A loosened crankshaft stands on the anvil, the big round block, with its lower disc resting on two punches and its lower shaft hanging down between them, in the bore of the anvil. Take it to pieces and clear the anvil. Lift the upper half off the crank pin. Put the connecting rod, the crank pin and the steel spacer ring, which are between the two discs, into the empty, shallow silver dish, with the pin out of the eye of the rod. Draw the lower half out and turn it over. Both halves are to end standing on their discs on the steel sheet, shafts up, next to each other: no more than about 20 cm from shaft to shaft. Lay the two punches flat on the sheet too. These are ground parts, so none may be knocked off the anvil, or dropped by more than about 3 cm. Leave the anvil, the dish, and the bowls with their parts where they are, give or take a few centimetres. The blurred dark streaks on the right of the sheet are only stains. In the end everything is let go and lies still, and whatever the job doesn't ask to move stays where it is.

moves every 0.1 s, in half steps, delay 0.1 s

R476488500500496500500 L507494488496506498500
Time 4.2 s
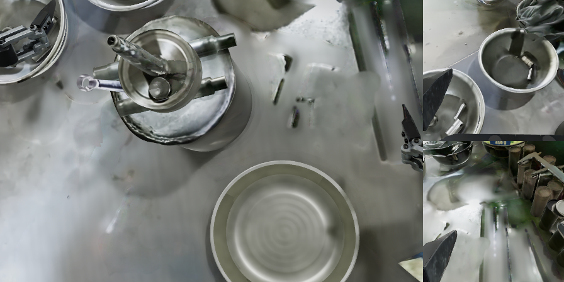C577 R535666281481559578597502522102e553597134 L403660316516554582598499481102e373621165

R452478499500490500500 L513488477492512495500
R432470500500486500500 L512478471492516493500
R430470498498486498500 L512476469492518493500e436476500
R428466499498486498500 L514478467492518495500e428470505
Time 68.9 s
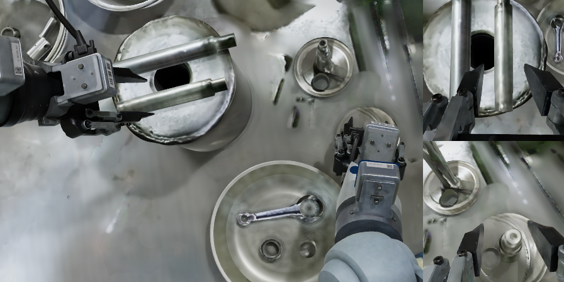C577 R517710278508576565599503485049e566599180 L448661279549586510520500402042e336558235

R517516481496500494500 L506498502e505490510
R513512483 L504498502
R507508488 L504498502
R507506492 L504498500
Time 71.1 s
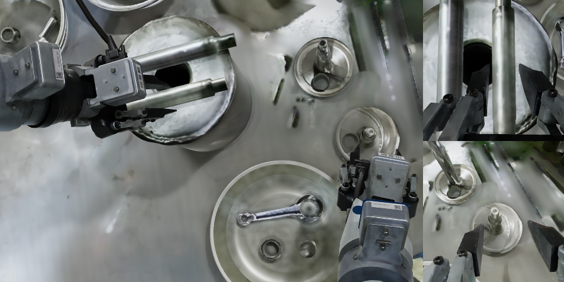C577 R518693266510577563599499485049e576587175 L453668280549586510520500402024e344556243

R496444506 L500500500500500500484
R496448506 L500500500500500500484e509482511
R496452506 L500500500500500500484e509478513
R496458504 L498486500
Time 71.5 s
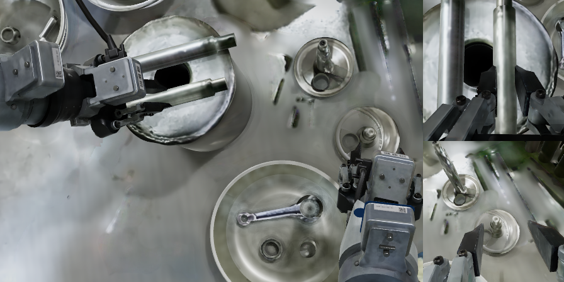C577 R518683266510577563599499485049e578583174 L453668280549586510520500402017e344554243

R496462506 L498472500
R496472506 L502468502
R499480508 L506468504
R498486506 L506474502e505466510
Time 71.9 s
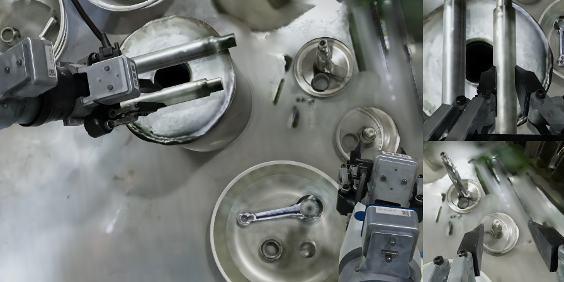C577 R518678266510577563599500485049e580581174 L452665279548587510520500402017e344551244

R498486506 L506476504e507464512
R499486508 L504478506
R501486508 L504480502
R501488508 L504484502
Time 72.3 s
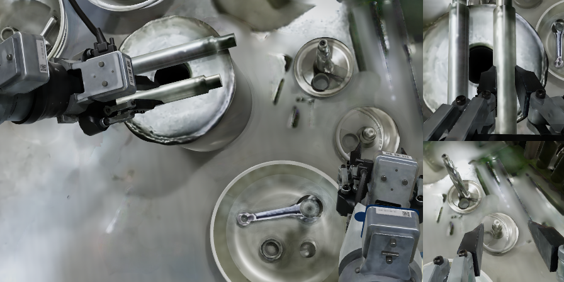C577 R518677265510577563599500485049e580580174 L452661279549587510520500402017e344547244

R499490508 L502488504e506478508
R499492508 L502490504e506480508
R499492508 L502494502
R499492508 L504494502
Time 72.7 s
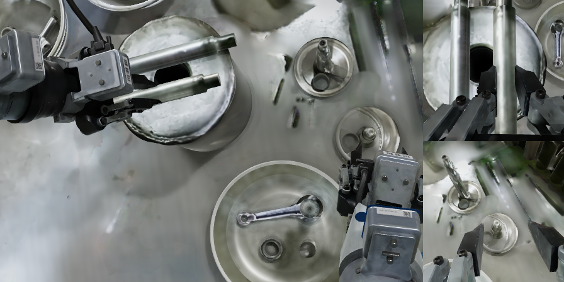C577 R518676265510577563599500485049e580580174 L452660279549587510520500402017e344545245

R499492508 L504494502
R498496506 L504494502
L504496502
hold
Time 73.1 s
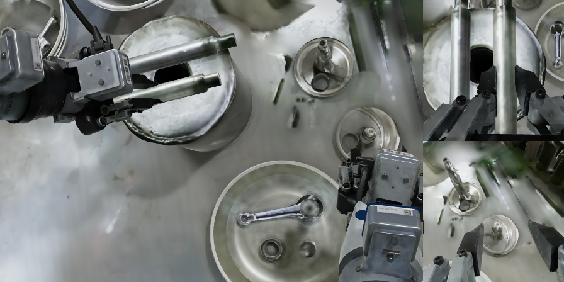C577 R518676266510577563599500485049e580580174 L452660280549587510520500402017e344545245

hold
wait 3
L487500477500498500490
L473500454
L464502434498496500490
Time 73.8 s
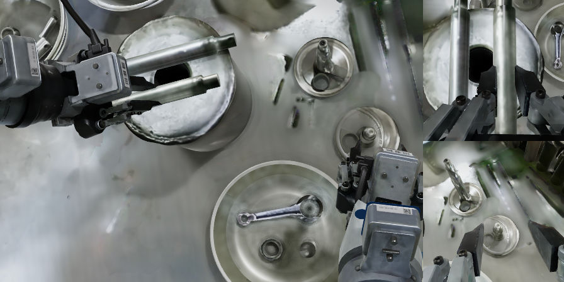C577 R518676266510577563599500485049e580580174 L451659277549586511521501402017e342544244

L464502432
L463502430498496500490
L463502430
L463500430498496500490e463488460
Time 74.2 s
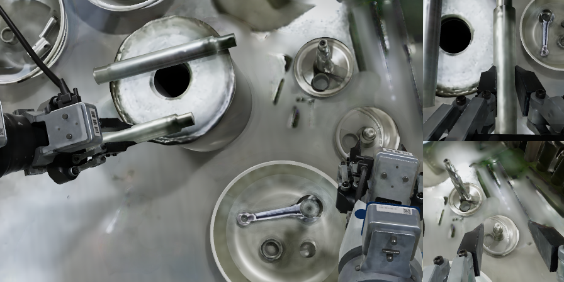C577 R518676266510577563599500485049e580580174 L443659265549586512524501403017e334544236

L463500430498494500490e465488458
L463504430
L464508432498496500490
L466522436
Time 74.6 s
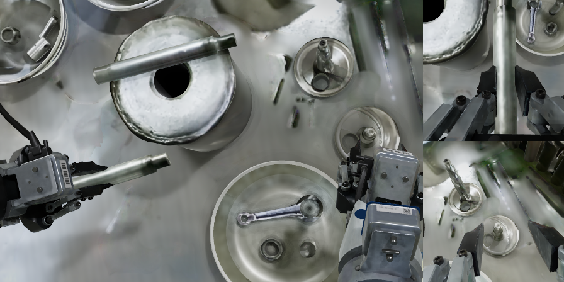C577 R518676266510577563599500485049e580580174 L436660253548587514527501404017e327542227

L470534436498496498490
L474550446498494500490
L477562453498494500490
L484568467
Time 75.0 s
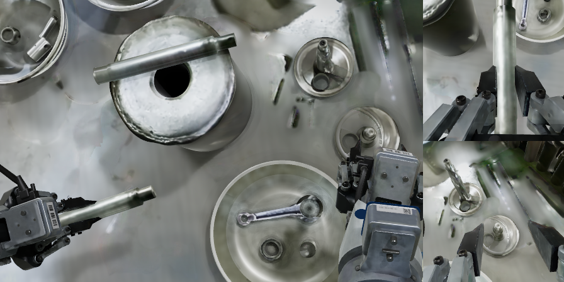C577 R518676266510577563599500485049e580580174 L431667243548586516530501405017e324546222

L485576477496498502490
L489576483
L489576485
L489578485e516550505
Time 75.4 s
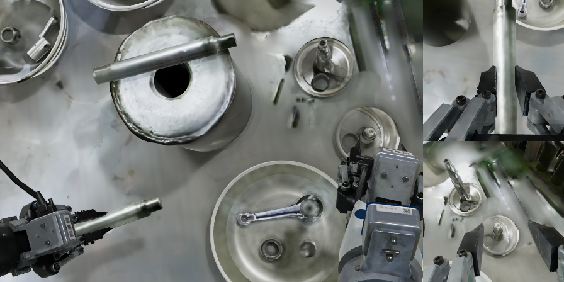C577 R518676266510577563599500485049e580580174 L429681239548586516532500405017e327553225

L489578485e516554501
L489576485
L491576487
L489576489
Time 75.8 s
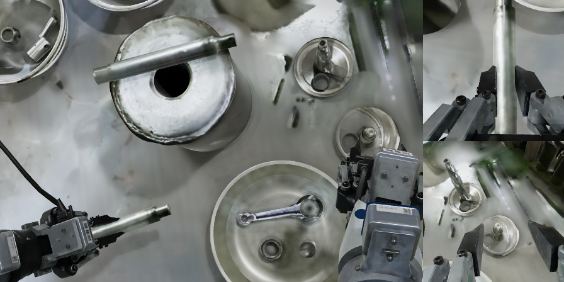C577 R518676266510577563599500485049e580580174 L428695237548586516532500405017e331562226

L489574489
L492548493
L494542494e509530491
L498542496e511532491
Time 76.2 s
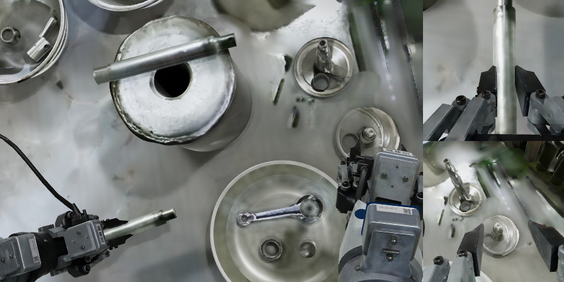C577 R518676266510577563599500485049e580580174 L426707236548587516532500405017e335570228

L496544494
L496532494
L498526496
L500522496
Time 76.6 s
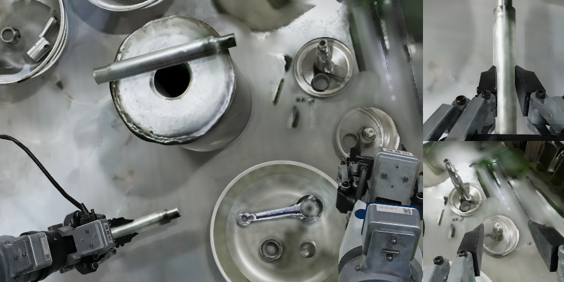C577 R518676266510577563599500485049e580580174 L426714235547587516532500405017e337575227

L500520496
L498518496
L500518496
L498518496
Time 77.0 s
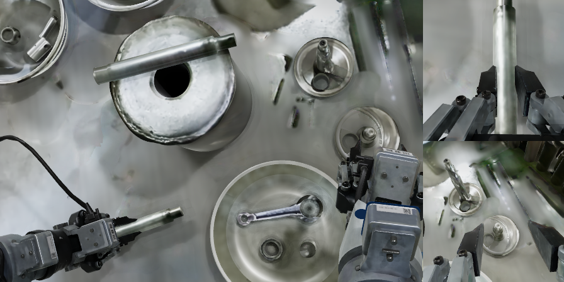C577 R518676266510577563599500485049e580580174 L426717236547587516532500405017e339577228

L500516496
L498512496500500500526
L500506496500500500526
L498506494500500500521
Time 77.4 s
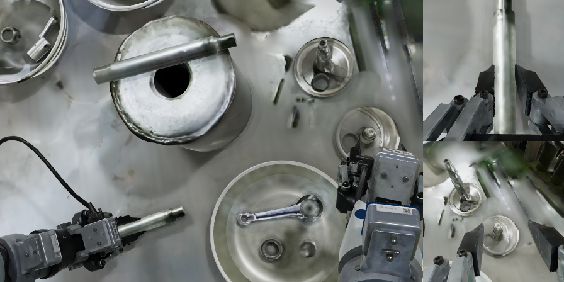C577 R518676266510577563599500485049e580580174 L427719236548586516532500405027e340579228

L496506494500500502507
L494506492
L496504492
L497504492
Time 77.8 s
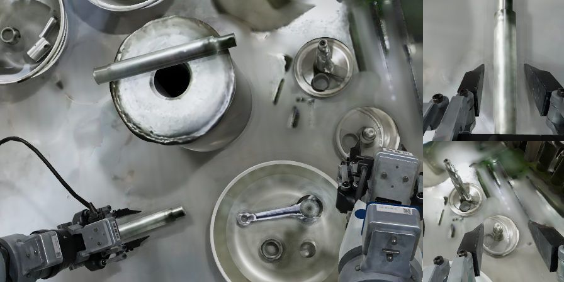C577 R518676266510577563599500485049e580580174 L427720236548586517532501405042e340579228

L498504494
L498502496
hold
hold
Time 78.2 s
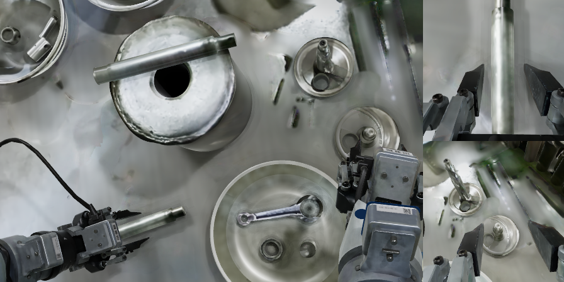C577 R518676266510577563599500485049e580580174 L426720235547586516532500405042e340578227

L500472500
L500444500
L509414517
L518398529500502498500
L527388540
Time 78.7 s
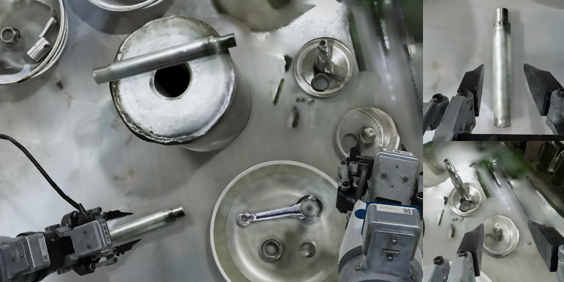C577 R518676266510577563599500485049e580580174 L426708236547587516531500405042e335572227

L527388546500504498500e463442484
L529386548e467448480
L529386552504502496500
L529386550504504496500
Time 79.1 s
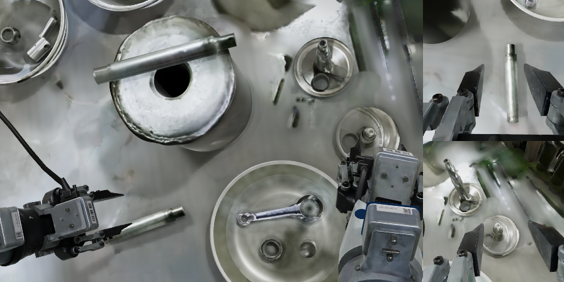C577 R518676266510577563599500485049e580580174 L431687244547587514529499404042e329560225

L525388549502504498500
L528392558502504498500
L530398566502504498500
L525426575504504500500
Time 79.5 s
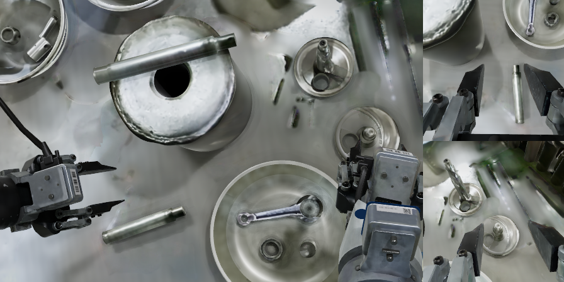C577 R518676266510577563599500485049e580580174 L436666253548587512526499404042e327551225

L523450575
L511476549
L509488552502502500500
L512496559
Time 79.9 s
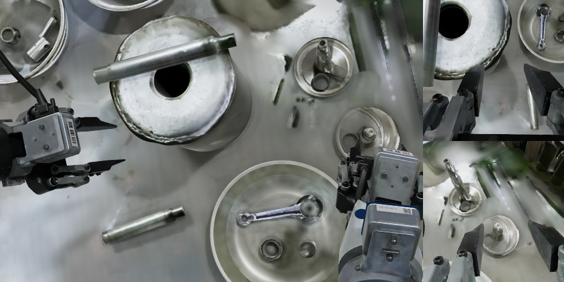C577 R518676266510577563599500485049e580580174 L440658265549587512524500403042e329546230

L513498579
L511504577502500500500e535488542
L505504550e526484530
L501506544
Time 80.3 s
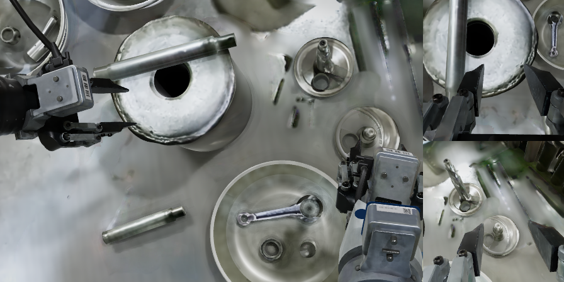C577 R518676266510577563599500485049e580580174 L443658277549586511523500403042e335546236

L505508540
L505504544500502500500
L502502532
L502502530
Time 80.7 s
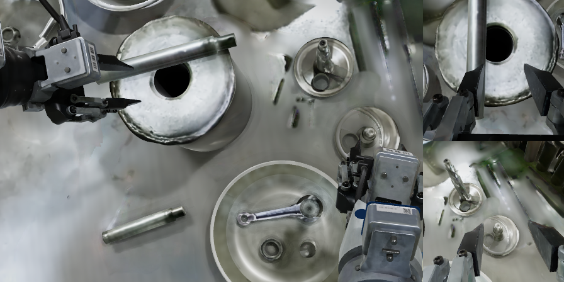C577 R518676266510577563599500485049e580580174 L444659283549587510522499402042e339545240

L504502524
L503500522e517488515
L503500518e515486515
L499502520
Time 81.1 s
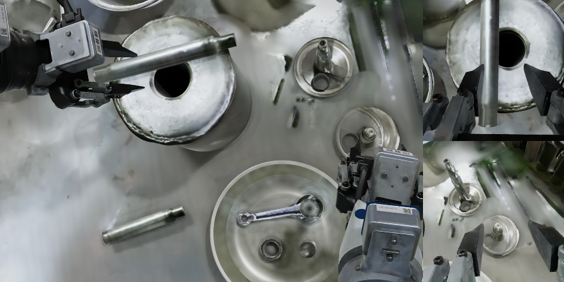C577 R518676266510577563599500485049e580580174 L445660287549586510522499402042e341544243

L499502520
L501502518
L503500512
L500500506
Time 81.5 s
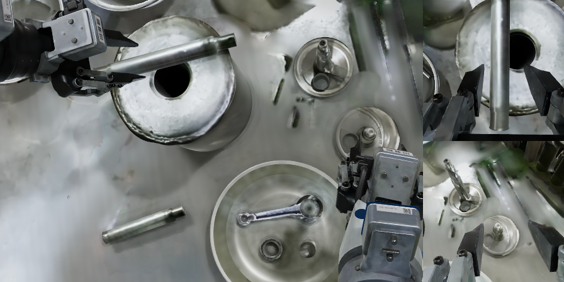C577 R518676266510577563599500485049e580580174 L445660291549587511522500402042e343543244

hold
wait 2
L508510501
L514522503
L516528503
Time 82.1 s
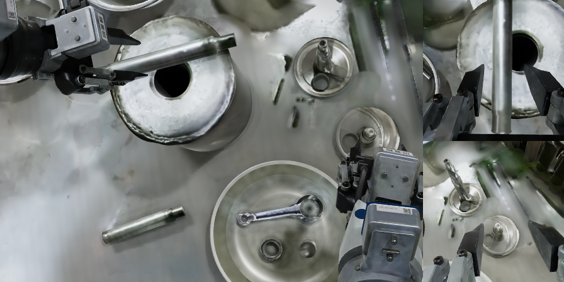C577 R518676266510577563599500485049e580580174 L446662291549586511521500402042e344544245

L514530507500502500500
L512524507
L508520505
L504512502
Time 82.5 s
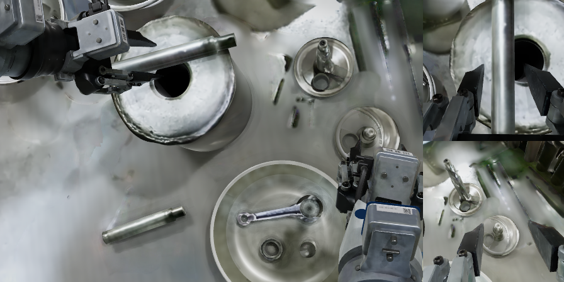C577 R518676266510577563599500485049e580580174 L449667292549586510520500402042e348547248

L502506502
hold
hold
L500500502502500500460
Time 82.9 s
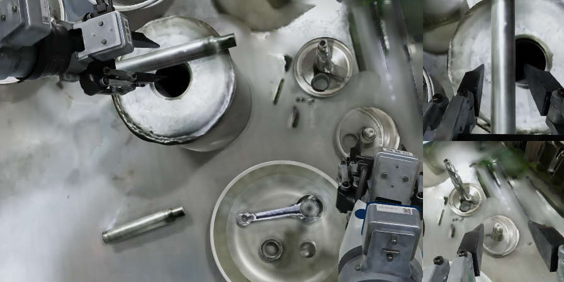C577 R518676266510577563599500485049e580580174 L449668292549586510520499402042e349548248

L500500502502500500460
L500500498500500500470
L500500498500500500483
L500500498500500500483
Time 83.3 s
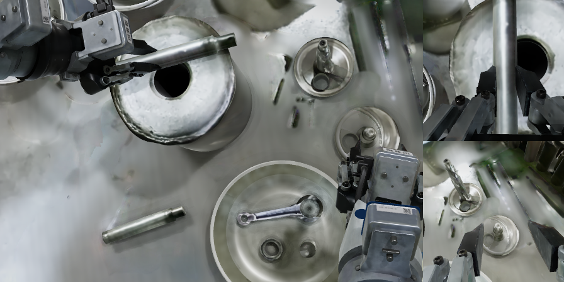C577 R518676266510577563599500485049e580580174 L449668292549586511521500402018e349548248

L500500498500500500483
L500486498
L500472500
L502454504
L507440510
L509454509
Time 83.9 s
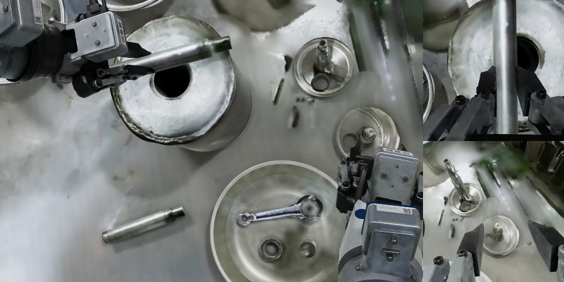C577 R518676266510577563599500485049e580580174 L448664291548587509521499402018e347546247

L509476509
L504490508
L503492508
L503492508
L503492508
L503492508
L502492506
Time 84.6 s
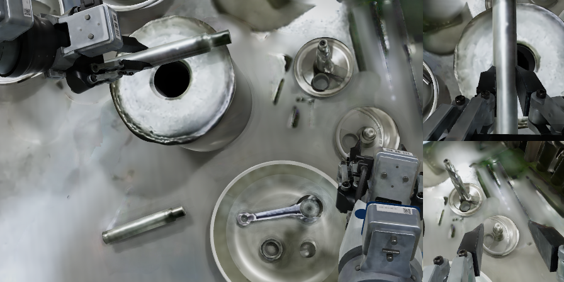C577 R518676266510577563599500485049e580580174 L449660291549587510520500402018e346544247

L502496504
hold
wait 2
L485500479500498500490
L467500458
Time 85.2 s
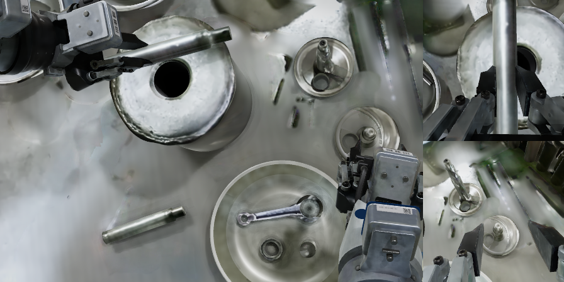C577 R518676266510577563599500485049e580580174 L449660292549586511521500402018e345544246

L456502441498496500490
L456502437
L456500437498498500490
L458500439500498500490
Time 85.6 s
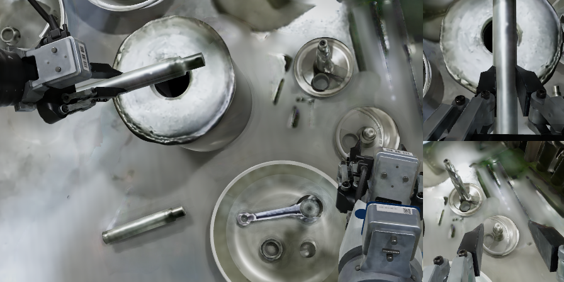C577 R518676266510577563599500485049e580580174 L440660282549586512524500403018e337543238

L458500439500496500490
L458502435
L458502435498498500490
L458500437
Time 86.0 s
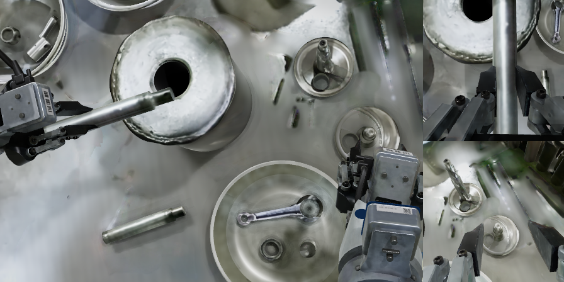C577 R518676266510577563599500485049e580580174 L430660271548587514527500404018e328541228

L460502436500496500490
L460506436
L462522436498498500490
L464534440496496500490
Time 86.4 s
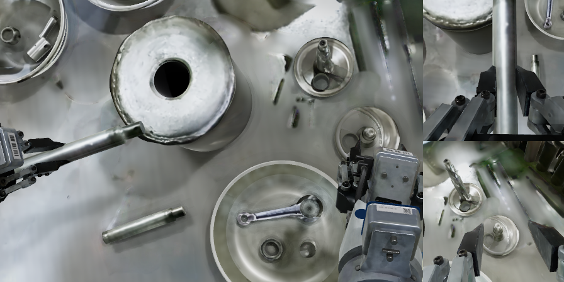C577 R518676266510577563599500485049e580580174 L421660260548586516529501404018e321541217

L471550452
L477562459498496500490
L484572473
L488578477
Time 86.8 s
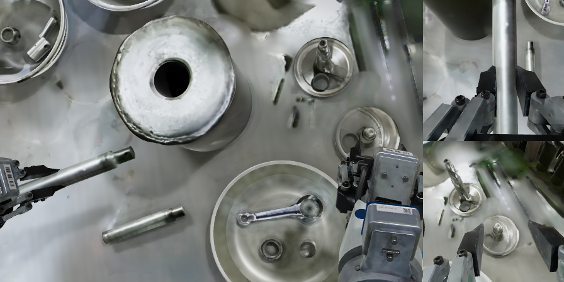C577 R518676266510577563599500485049e580580174 L416670253548586517532501405018e319543214

L493578484
L491578487
L491578487e519548519
L491578487e519550515
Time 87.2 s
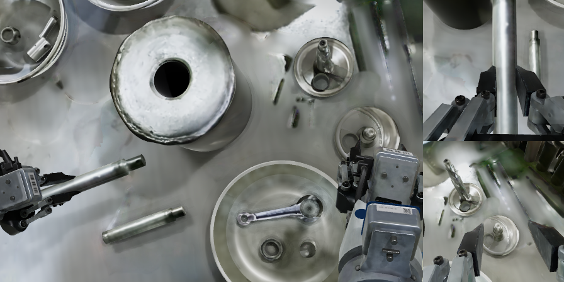C577 R518676266510577563599500485049e580580174 L415684252548586517532501405018e323550220

L493578488
L495576490
L493576488
L493576488
